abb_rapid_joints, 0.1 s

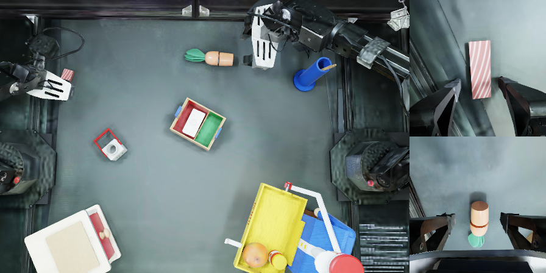R joints -47 15 10 13 54 131, 301 -127 85, 2 25 -97, -100 6 0, 60. L joints 63 -12 60 6 27 -15, 219 367 13, 24 -8 -97, -30 -95 0, 49. Camera -7 3 835, 11 -4 -99, -1 -100 4
T_ROB_R: MoveAbsJ [-46.9,15.3,9.5,12.6,54.4,130.7], vmax, fine, tool0;
T_ROB_R: g_MoveTo 59.9;
T_ROB_L: MoveAbsJ [63.1,-12.4,60.1,5.9,26.5,-14.8], vmax, fine, tool0;
T_ROB_L: g_MoveTo 49.0;

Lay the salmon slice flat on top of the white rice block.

T_ROB_R: g_MoveTo 60.1;
T_ROB_L: MoveAbsJ [63.1,-10.5,61.0,6.6,24.3,-16.0], vmax, fine, tool0;
T_ROB_L: g_MoveTo 49.6;
